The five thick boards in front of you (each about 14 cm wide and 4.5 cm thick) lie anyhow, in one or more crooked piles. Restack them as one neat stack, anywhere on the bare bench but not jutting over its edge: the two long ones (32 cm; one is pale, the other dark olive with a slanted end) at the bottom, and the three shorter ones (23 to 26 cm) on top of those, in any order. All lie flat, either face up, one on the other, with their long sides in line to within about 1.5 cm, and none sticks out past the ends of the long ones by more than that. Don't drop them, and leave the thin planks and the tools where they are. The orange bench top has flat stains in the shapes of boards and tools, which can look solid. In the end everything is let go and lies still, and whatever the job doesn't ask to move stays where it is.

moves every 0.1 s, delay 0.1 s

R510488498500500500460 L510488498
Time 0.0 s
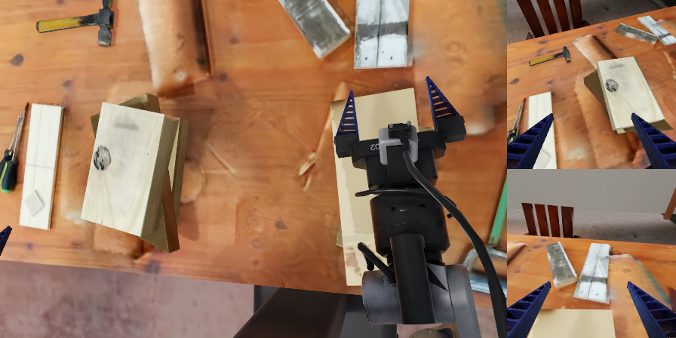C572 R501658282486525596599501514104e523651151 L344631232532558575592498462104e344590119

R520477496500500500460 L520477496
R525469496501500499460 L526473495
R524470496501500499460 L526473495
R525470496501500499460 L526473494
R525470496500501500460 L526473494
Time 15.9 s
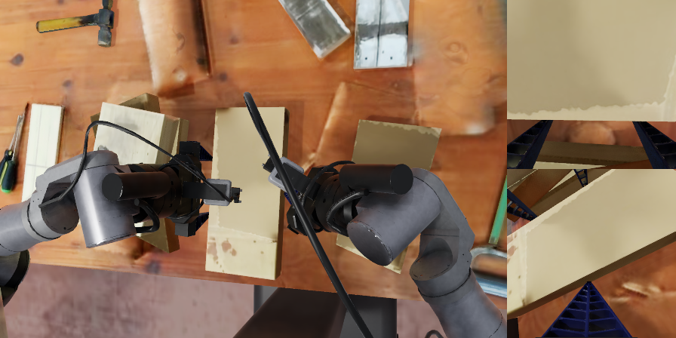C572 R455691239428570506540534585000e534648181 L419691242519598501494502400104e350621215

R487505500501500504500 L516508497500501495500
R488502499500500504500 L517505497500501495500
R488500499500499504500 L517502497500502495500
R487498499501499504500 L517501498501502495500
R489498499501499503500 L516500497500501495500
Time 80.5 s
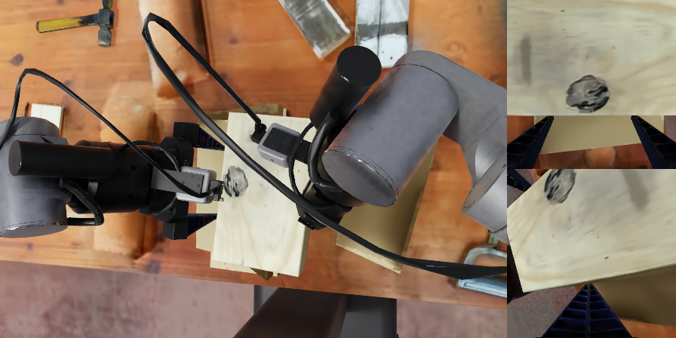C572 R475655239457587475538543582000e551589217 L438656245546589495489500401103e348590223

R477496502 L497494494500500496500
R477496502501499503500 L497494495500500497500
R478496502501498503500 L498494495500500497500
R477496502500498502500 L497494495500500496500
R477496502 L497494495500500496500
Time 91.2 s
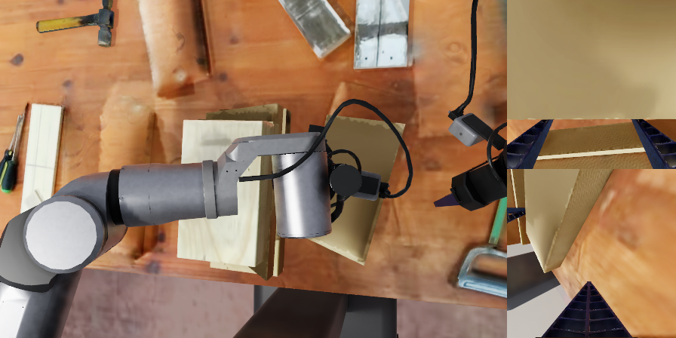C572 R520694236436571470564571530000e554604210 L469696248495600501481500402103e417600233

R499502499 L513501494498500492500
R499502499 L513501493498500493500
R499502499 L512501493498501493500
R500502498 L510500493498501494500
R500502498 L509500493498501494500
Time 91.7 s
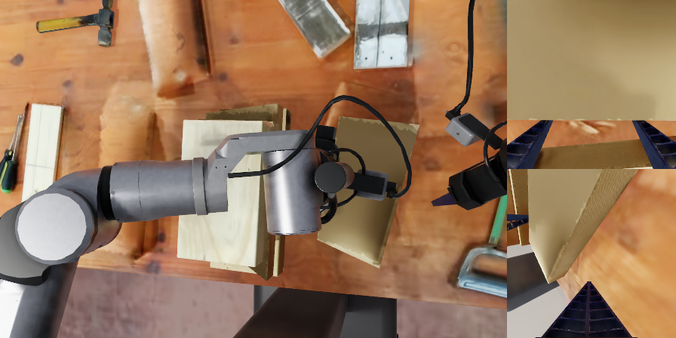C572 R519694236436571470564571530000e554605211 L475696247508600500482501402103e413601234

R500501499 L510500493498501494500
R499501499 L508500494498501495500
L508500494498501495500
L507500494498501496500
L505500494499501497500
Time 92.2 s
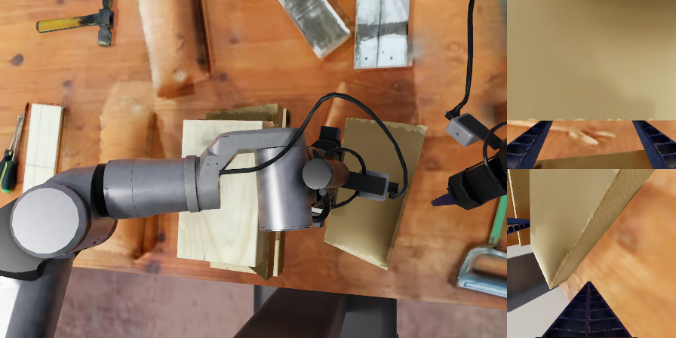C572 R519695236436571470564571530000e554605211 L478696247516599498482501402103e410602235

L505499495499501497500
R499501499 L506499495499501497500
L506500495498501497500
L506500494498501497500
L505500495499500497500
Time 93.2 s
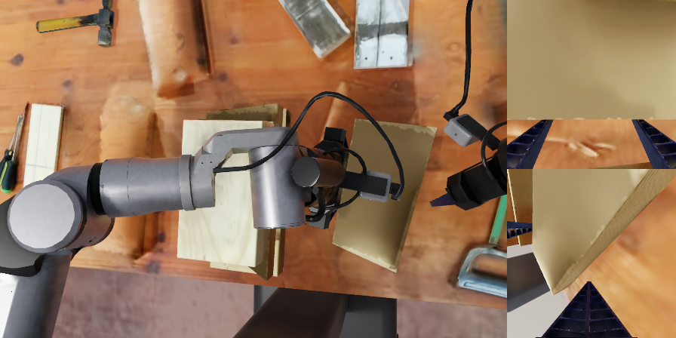C572 R519695236436571470564571530000e554605211 L482697246524597496482501402103e408603235

R499501500 L504499495
R499501501 L505499495499501498500
R498501501 L506499495499501497500
R498501501 L505499495
L503499495
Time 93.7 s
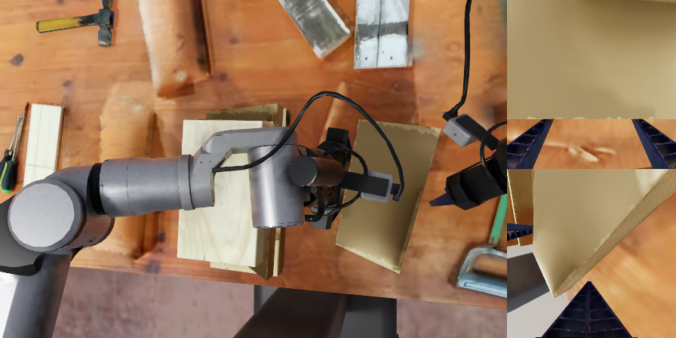C572 R518696236436571470564571530000e553606211 L483697245527596496482501402103e407604235

L502499495
L502499496
L502499495
L502499496
L501500498
hold
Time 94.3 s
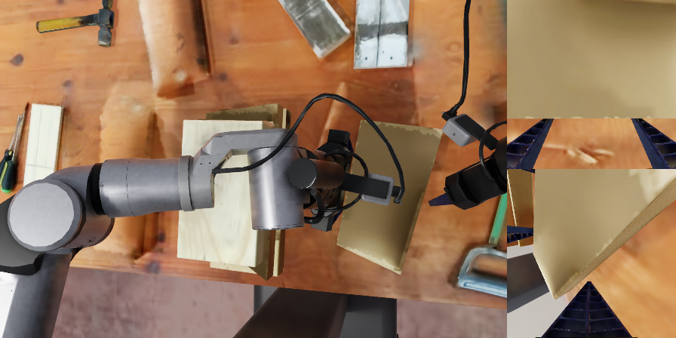C572 R518696236436571470564571530000e553606211 L484696245527596495481501402103e407604235

hold
R496502501 L501500500
R493503502 L502501500
R491500503501501501500 L506500498
R491497504501501502500 L508498498499500499500
R489495505501500503500 L511496497499500497500
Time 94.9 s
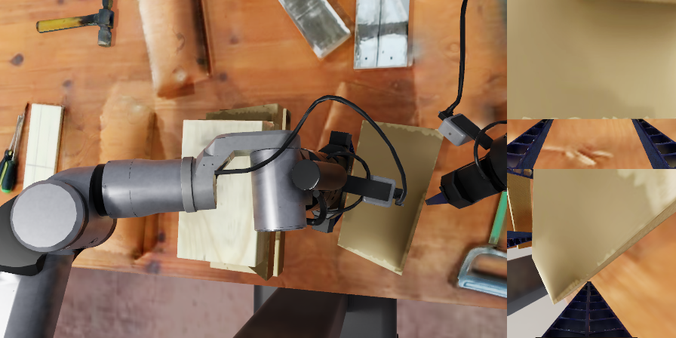C572 R517697237436571470565570530000e553606211 L484697244527596495481500402103e408605235

R486494506501500504500 L513495496499500496500
R486491506501500504500 L513492497500500496500
R486488506501500504500 L513488497500500496500
R486480506501500504500 L512480497500500496500
R486474505501499504500 L512473497499500496500
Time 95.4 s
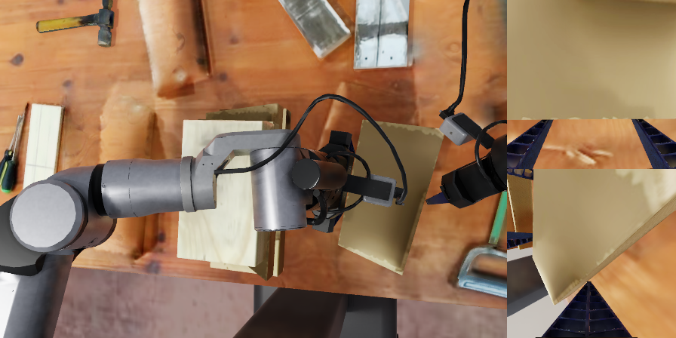C572 R517695237436571471565570529000e554604211 L484695244527596495481500402103e407603235

R481465505501499504500 L506465497499500496500
R476459505501498504500 L500459497500500496500
R467452505502497504500 L491452497500499496500
R461447504502496504500 L484447497500499496500
R459444504502496504500 L481444497501499496500
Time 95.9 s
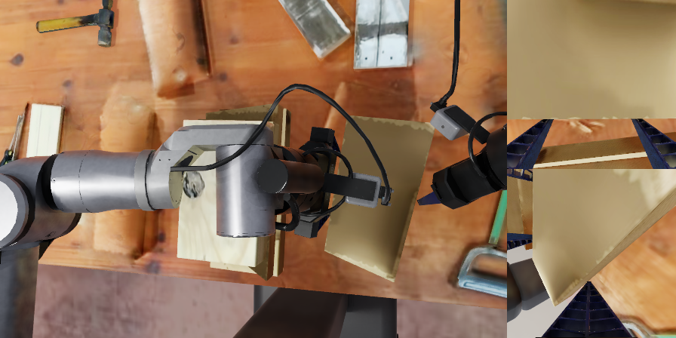C572 R513681238436571470565570529000e558595208 L480681244528596495484499401103e400595238

R460445504501496503500 L482444497501499496500
R461445503501496503500 L482444497500499496500
R461444504501496504500 L481445498501498496500
R463451504501496504500 L483452499501498495500
R465459503502496503500 L485460499501499496500
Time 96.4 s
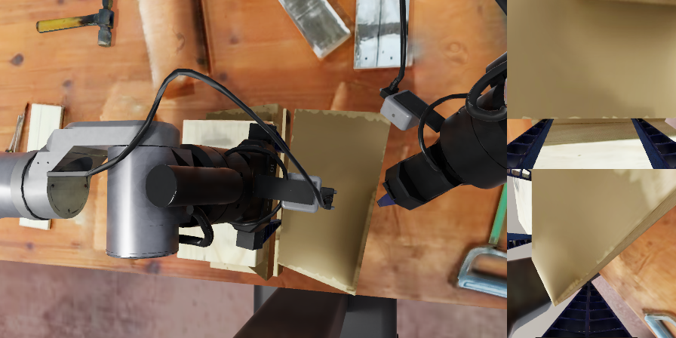C572 R496654239438571467563570533000e558582208 L463654243530595496489499401103e382580237

R476475502502497503500 L496476498501500497500
R486487501501498503500 L506488499501501497500
R489493501500500503500 L510494498500501496500
R490493501500500503500 L510494499500501496500
R490494502501500503500 L510494499500501496500
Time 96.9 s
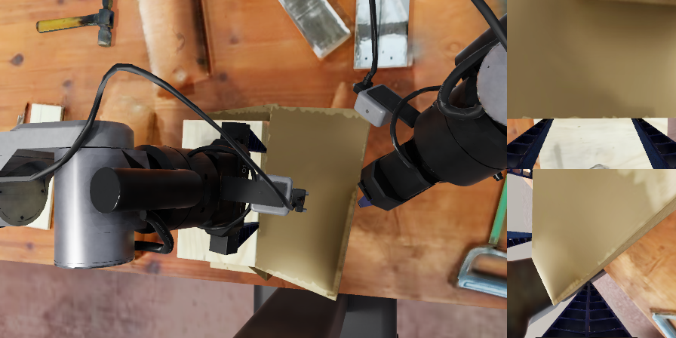C572 R491647239439571465562570535000e557580210 L458647243530595497490500401103e375576236

R490494502501500503500 L510494499500500496500
R490494502501500503500 L510494499500500497500
R491494502501500503500 L511494499501500497500
R491494502501500503500 L511494499501500496500
R490494502501500503500 L511494499501501496500
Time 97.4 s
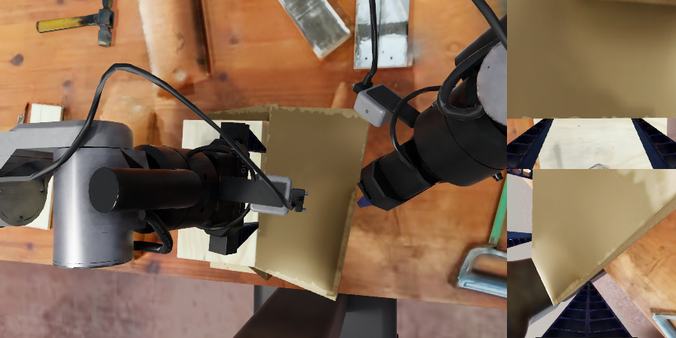C572 R491647239439571465562570535000e557580210 L458647243530595497490500401103e375576236

R490494502501500503500 L511494499500501496500
R490494502501500503500 L511495499500501497500
R490494502501500503500 L511495499500500497500
R491494502501500503500 L511494499500500496500
R491494503501500503500 L511494499500500496500
R490494503501500503500 L511494500500500496500
R485492503501499503500 L505492500500500496500
R481489503501499503500 L500490499500499496500
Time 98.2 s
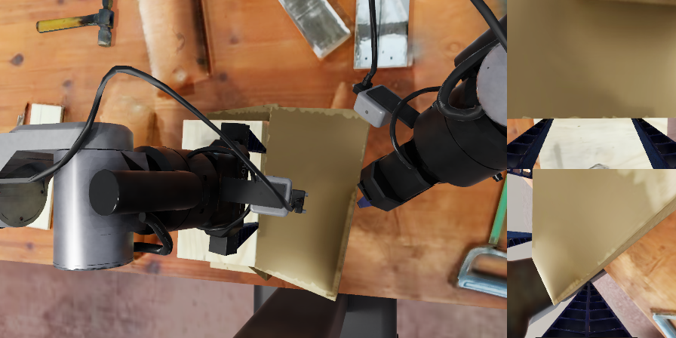C572 R491647238439571465562570535000e556580210 L457647243530595497490500401103e375575235

R478488503501499503500 L497489499500499496500
R478488502501498503500 L496489499500499496500
R481489502501498503500 L499490499501500497500
R480491502501499503500 L498492499501500497500
R478493502500499503500 L496494499500499497500
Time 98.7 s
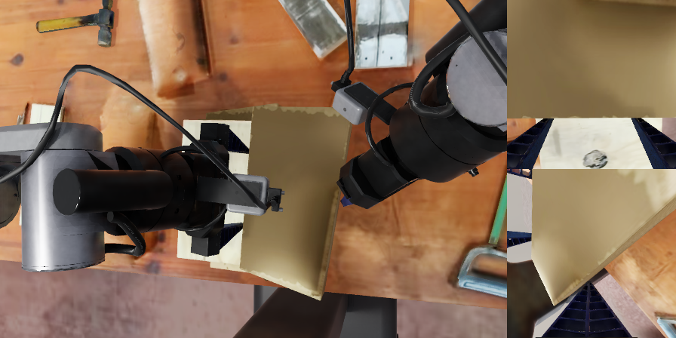C572 R485645239440571464562570536000e554579213 L452644243531595497492500400103e369574233

R476493502501498503500 L494495499500499496500
R476493503501498503500 L494495500501499496500
R477494502501498503500 L495495500501499496500
R477494503 L495495500500499496500
R477494503 L495495500500499496500
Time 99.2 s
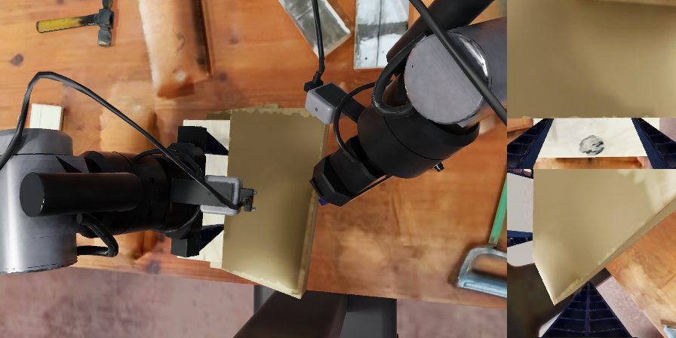C572 R478644239440571462560571537000e551580216 L444644242532595498494500400103e361574230

R480494502501499502500 L498495500501499497500
R480494502501498502500 L498494500501499497500
R478494502501498503500 L496495500501499496500
R477494502500498503500 L495495500501499496500
R477494502 L495495500500499496500
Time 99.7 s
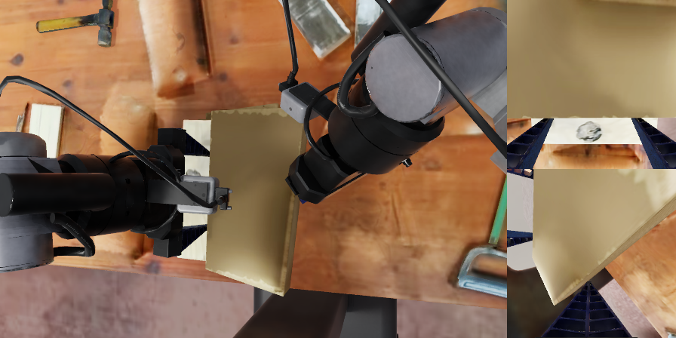C572 R472644240441571461559570539000e548581219 L438644242532595499496500400103e355574227

R478494502 L495494500500499496500
R478494503501499502500 L495495501501499496500
R478495503 L495495501501499496500
R480495502501499503500 L497495501501499496500
R480495502501499503500 L498496501501499496500
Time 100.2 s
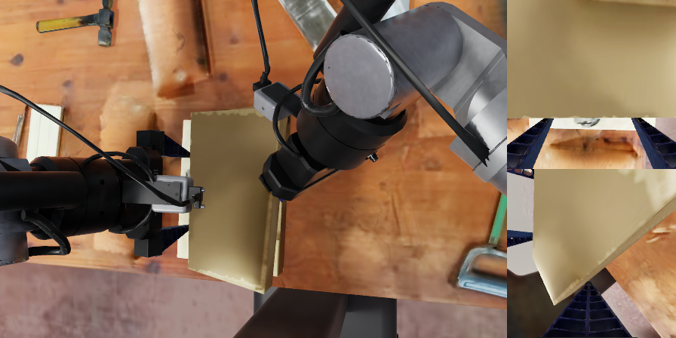C572 R464644240442571460559570540000e543582224 L431644242533594499499499400103e348574222

R478496502500498502500 L496496501501499497500
R477496502 L495496500501499497500
R477495502 L495496500501499496500
R479495502501499503500 L496497501501499496500
R482498502501499503500 L500499501500499496500
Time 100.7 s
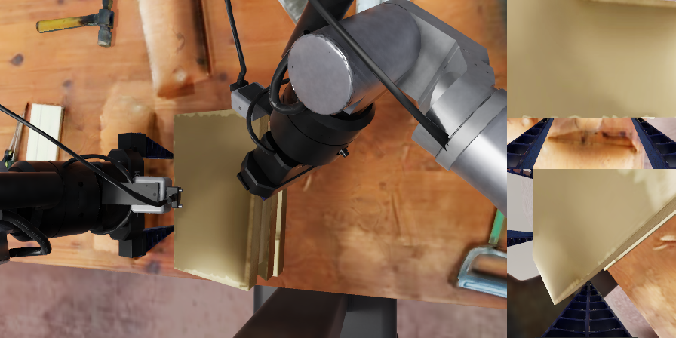C572 R457644240443571458558570541000e538583227 L423645241534594500501500400103e342573216

R485500502 L503501501500500497500
R487504502 L505504501501500497500
R488507502 L506508501501500497500
R489506501 L507507500500500497500
R490504501 L508505500500500497500
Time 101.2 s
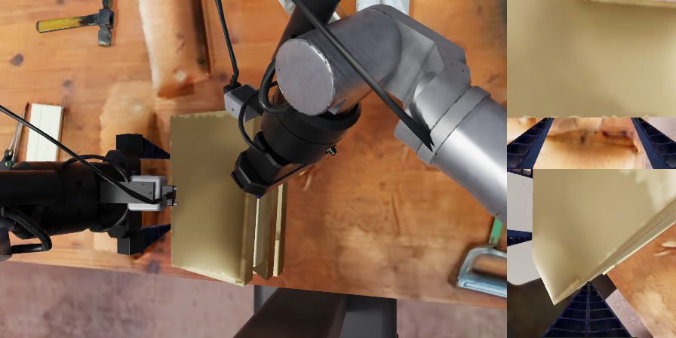C572 R454649241444571458557570542000e536585229 L420649241534594500502499400103e340575214

R491502501 L509504501501500497500
R492500500 L510503501501501497500
R493499500 L508500500
R494498500500500502500 L506499500
R495499500 L505500500500500498500
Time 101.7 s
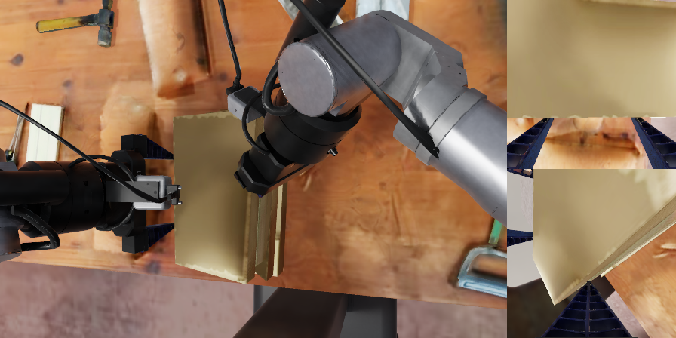C572 R454651241444571458557570542000e535586229 L420651241534594501502500400103e340576214

R496500500500500501500 L504500500
R497500499 L502501500500500500500
R499501499500500500500 L501501500
R502499499 L499500500
R506497499 L496498500
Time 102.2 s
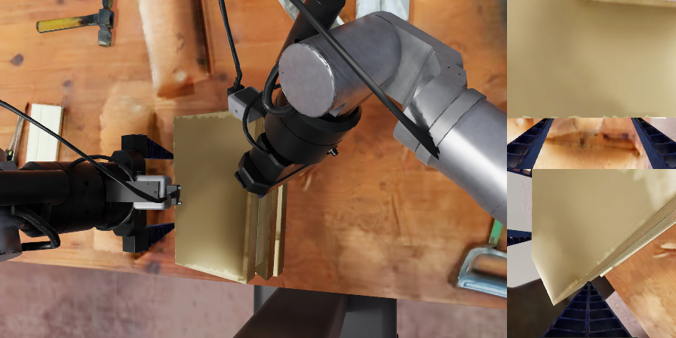C572 R454652241444571458557570542000e536586229 L420652241535594501502500400103e340576214

R509493499 L494494500
R510489499 L493490500
R508480499 L494481501
R506473499 L495474502
R503470499 L497471504
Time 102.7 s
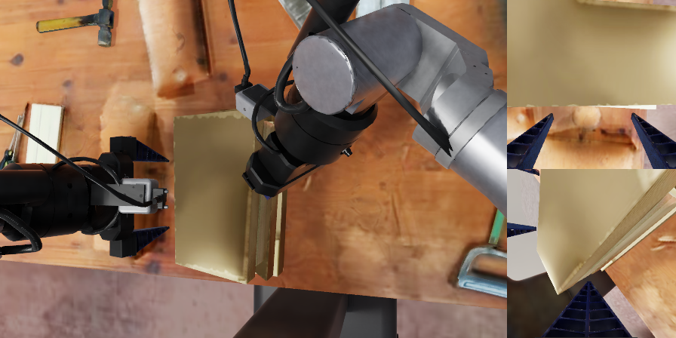C572 R458646240444571458557571542000e538583227 L418646240535594499501499400103e338573212

R502470500 L497470506
R500481500 L498481506
R500494500 L499493506
L498499504
L498499504
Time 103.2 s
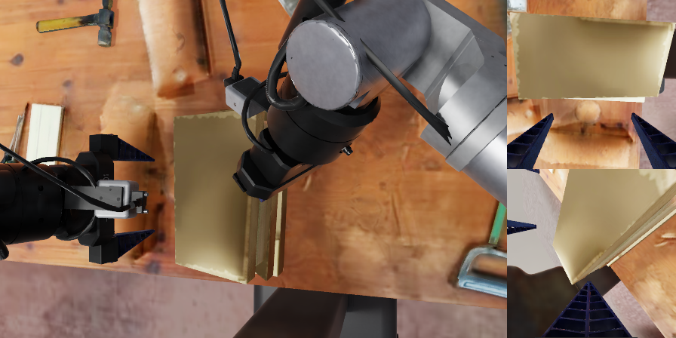C572 R459637240444571458557570542000e539579226 L418637240535594500501500400103e338570210

L499499504
L499499504
L499499502
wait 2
R506493500500499500540 L493494501
R512487500500499500540 L487488501
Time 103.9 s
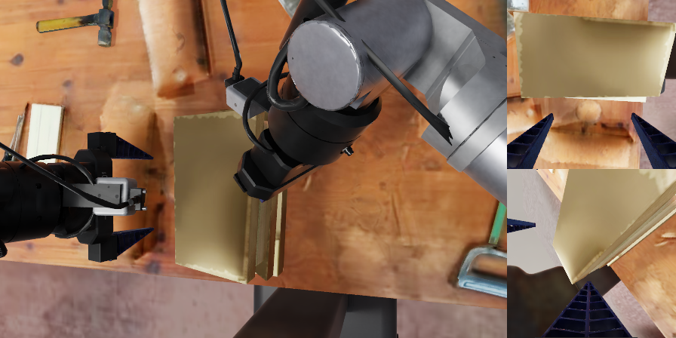C572 R460636240444571457557571542006e540579226 L417637241535594500502500400103e338570210

R516482502500500500540 L484483502
R518482502500501500540 L483481501
R517482502501501500540 L484482502
R516483501501500500540 L485482502
R513485501501500501528 L487485501
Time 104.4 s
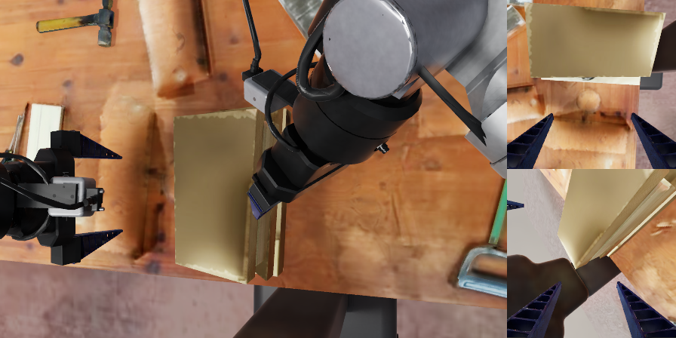C572 R468628240444571457557571542083e543575223 L409629241535594500502499400103e335567203

R512487501500500500514 L489487501
R507493501 L494493500
R501497502 L499497501
hold
hold
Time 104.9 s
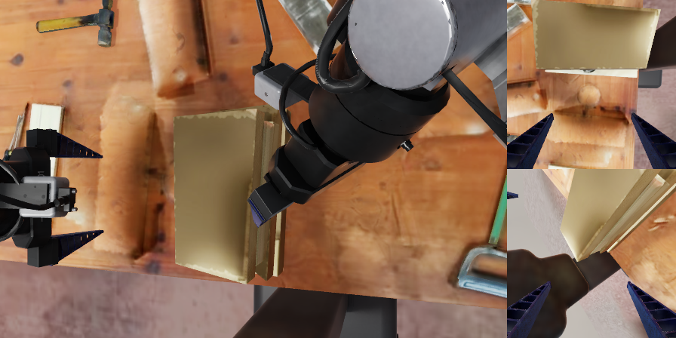C572 R472624240444571457557571542103e544574221 L405625241535594500502500400103e333566200

hold
hold
hold
hold
hold
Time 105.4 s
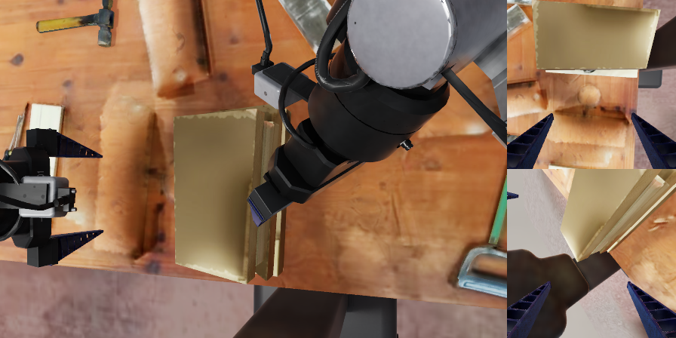C572 R472624240444571457557571542103e544573221 L405625241535594501502500400103e333566200

hold
hold
hold
hold
hold
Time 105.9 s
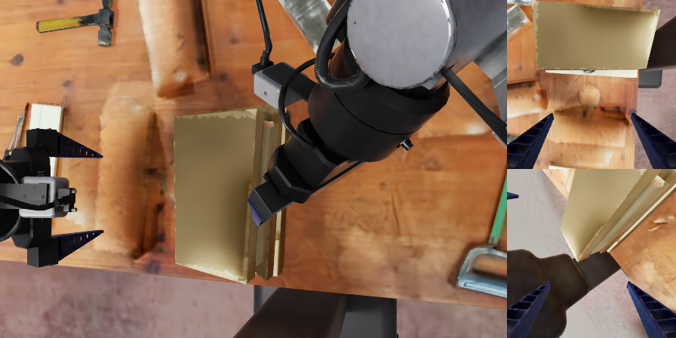C572 R472624240444571457557571542103e544573221 L405625241535594501502500400103e333566200

done
